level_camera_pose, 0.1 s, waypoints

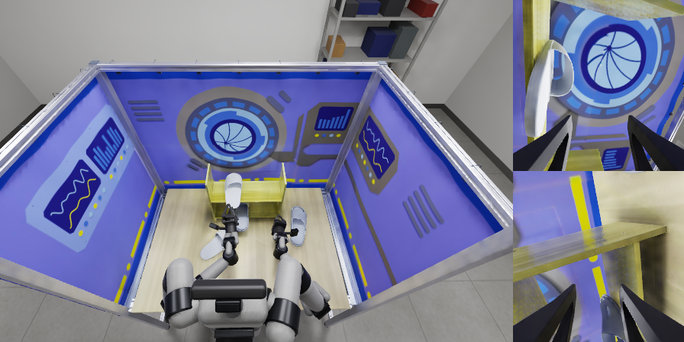R 139 1177 627, 5 36 93, -19 92 -34, 39. L -132 1013 606, -10 -22 97, -18 -95 -24, 51. Camera 1310, 1 76 65, 100 -1 0
R535794407505536593481592466039 L467753402490478597482405476051

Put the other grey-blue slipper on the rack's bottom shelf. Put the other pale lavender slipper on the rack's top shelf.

R543795404504535593478592466039 L462760395503477597482404478046
